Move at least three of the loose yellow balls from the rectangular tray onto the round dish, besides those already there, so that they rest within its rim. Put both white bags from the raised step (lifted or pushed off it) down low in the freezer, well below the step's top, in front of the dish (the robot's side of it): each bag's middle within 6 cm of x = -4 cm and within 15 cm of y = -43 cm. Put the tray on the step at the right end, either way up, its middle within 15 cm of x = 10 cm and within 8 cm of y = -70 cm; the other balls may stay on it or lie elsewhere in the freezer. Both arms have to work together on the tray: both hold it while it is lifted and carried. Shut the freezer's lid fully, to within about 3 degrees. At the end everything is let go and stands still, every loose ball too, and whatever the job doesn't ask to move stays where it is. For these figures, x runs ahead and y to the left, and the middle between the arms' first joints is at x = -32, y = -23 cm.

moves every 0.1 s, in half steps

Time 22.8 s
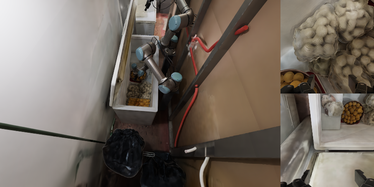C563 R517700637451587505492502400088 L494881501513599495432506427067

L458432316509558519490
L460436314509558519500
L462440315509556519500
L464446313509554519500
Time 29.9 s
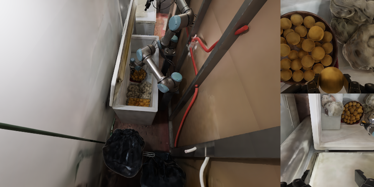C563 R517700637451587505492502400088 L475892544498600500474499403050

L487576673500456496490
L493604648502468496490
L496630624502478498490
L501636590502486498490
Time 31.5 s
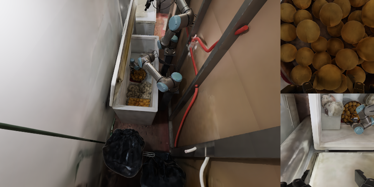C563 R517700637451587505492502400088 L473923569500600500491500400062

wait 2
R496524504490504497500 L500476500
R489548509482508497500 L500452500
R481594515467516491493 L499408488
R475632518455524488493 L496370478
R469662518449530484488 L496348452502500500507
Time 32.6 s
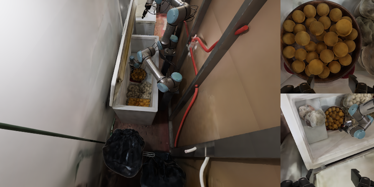C563 R511731640461591485470472409074 L474897556501600499491499400069

R476702494463540465489 L519416327
R481704490471540464488 L522428317496500496500
R483704487475542462489 L525434313496500494500
R487704483483542461487 L525438311496500494495
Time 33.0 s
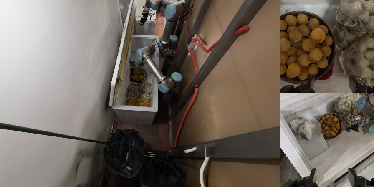C563 R509755640471593478451466420063 L476888534503600497491498400069

R489704481489544459488 L525440311494498494495
R494704479499546458486 L525440309494498494494
R496704480505550458486 L525440309494498494490
R498702480515554459484 L525440309494500494500
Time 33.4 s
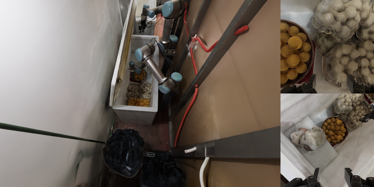C563 R507780638483597480432474432050 L479882511506600495491495400063

R499698482523558462485 L525440309496500494500
R501688484531560464483 L525442309496500496500
R505676486537562469485 L525444309496500496500
R507660490540562475483 L527452308494498496500
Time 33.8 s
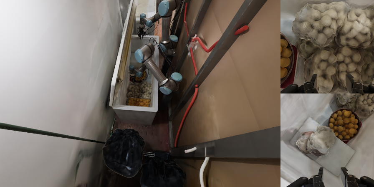C563 R507803636496600494414493449035 L482875488508599493491494401059

R509646493542564481484 L529458306494498494500
R512634495543566487483 L531470306494498494500
R516626497545566491483 L533480304494500494500
R522624498543568493482 L535494304494500494500
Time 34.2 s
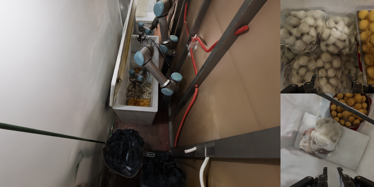C563 R508820636503599512404507474019 L486872465511599490492491401059

R528624498539568495483 L537504304494500494500
R530612496530560496485 L539516308494500494500
R532602497524552496486 L541526313494498494500
R524572496516536497494 L537528338494498494500
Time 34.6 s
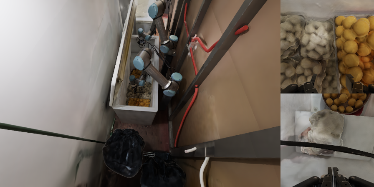C563 R511833636510597524401510501003 L490873442514598488492489401059

R518548497510522499495 L535530360494498494500
R510526497504512498500 L526520404
R506514498502506500500 L517514439
R504506498 L511508467
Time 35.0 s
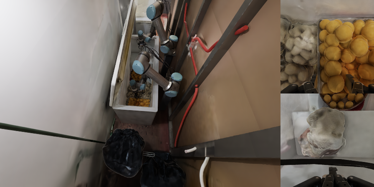C563 R513838635512596526401511508001 L493876429516598486492488401059

R502504500 L505504482
L505502490
L502500494
hold
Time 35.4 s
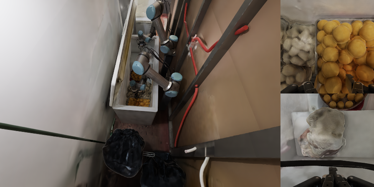C563 R513838635512596526401510509001 L494876427516598486492487401059

hold
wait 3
R504518506504498494500
R509536513509498491500
R516570527519496483500
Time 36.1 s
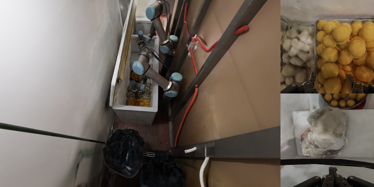C563 R514840636514595528401512509001 L494876427516598486492487401059

R521598538526494478500
R526624548532494472500
R530640554534492471500
R527650560530494474500
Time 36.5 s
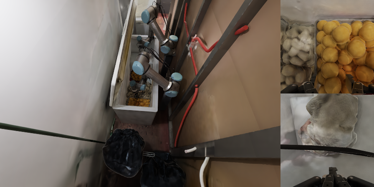C563 R517854641523589539403522508001 L494876427516598486492487401059

R523656566526494480500
R517650564517496487500
R513642559511498493500
R508622547504500496500
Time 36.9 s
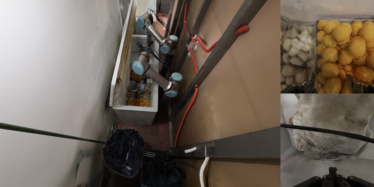C563 R519872649528584547404527508000 L494876427516598486492487401059

R505606535
R504588522
R503578516
R501556510
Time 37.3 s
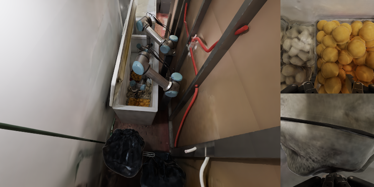C563 R520883652529584547404528508000 L494876427516598486492487401059

R500536506
R497520488
R494510469
R494506451
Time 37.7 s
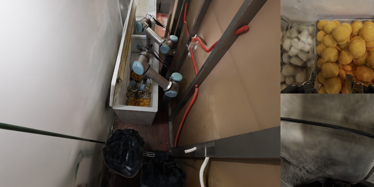C563 R520886652529584547404528508000 L494876427516598486492487401059

R493504439
R495504429
R494502427
R494502427
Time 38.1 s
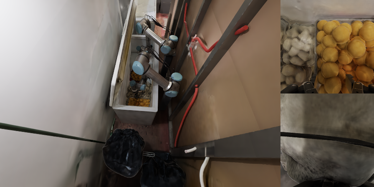C563 R519887644529584547404528508000 L494876427516598486492487401059

R493500429
R494500447
R495498465
R495498482
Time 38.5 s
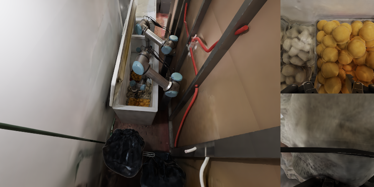C563 R518887637529584547404528508000 L494876427516598486492487401059

R497498490
R498498496
hold
hold
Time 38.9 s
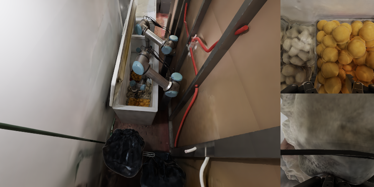C563 R518887636529584547404528508000 L494876427516598486492487401059

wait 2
R500476502502496496500
R500452504503492490500
R497416490504482476514
R494386473507472464505
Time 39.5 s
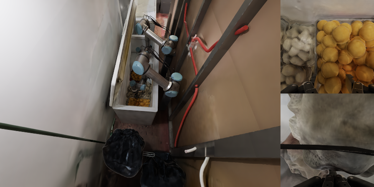C563 R518882636530582549405532506000 L494876427516598486492487401059

R487382441508464452516
R481384414510456445515
R477404388511452439518
R474422372511450437524
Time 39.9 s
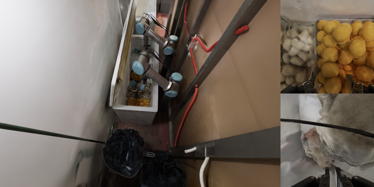C563 R516868627538572557415552492015 L494876427516598486492487401059

R473448357511450435535
R470468349511450435534
R472488345511450435540
R472500341511448435538
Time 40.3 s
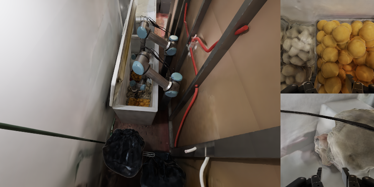C563 R513864609543558569435573479047 L494876427516598486492487401059

R476522348513448435538
R477540356513448435532
R480570374513448435525
R482594390511450435519
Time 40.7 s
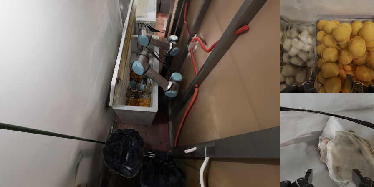C563 R510868591540543581463588472081 L494876427516598486492487401059

R486602417510456445507
R491602439508464452505
R495578461507474466500
R500552478504484478500
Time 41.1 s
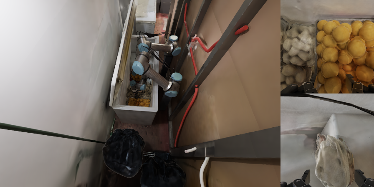C563 R508879583534532588486595471087 L494876427516598486492487401059

R501532490501492488500
R502516496500496494500
R502510498
R502506500
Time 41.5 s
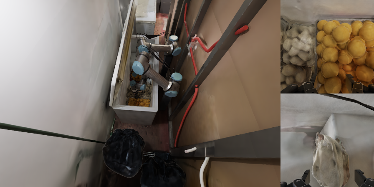C563 R508882582533531589490595471087 L494876427516598486492487401059

R500504500
hold
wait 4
R507504517
R512510531
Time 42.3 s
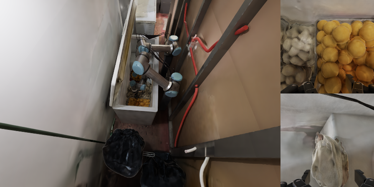C563 R508882583533531589490595471087 L494876427516598486492487401059

R521518560
R530528583
R533530591
R535530591
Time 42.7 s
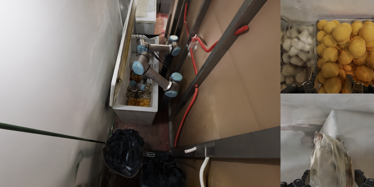C563 R511885591533531589490595471087 L494876427516598486492487401059

R532526581
R529524570
R520516550500500498487
R514510531500500498487
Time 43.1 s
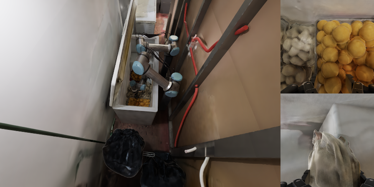C563 R514888600533531589490595471087 L494876427516598486492487401059

R509506517500500498487
R505502508
R504502504
R504500502
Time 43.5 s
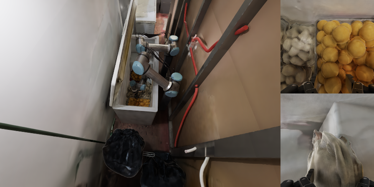C563 R515888601533530589491595471074 L494876427516598486492487401059

hold
hold
hold
hold
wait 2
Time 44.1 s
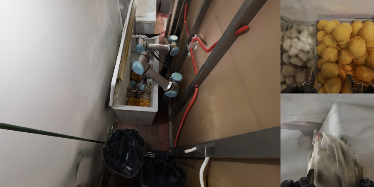C563 R515888601534530589491595471074 L494876427516598486492487401059

R498500496500500502466
R497498492500500502466
R495498490500500502460
R495496488500500500460
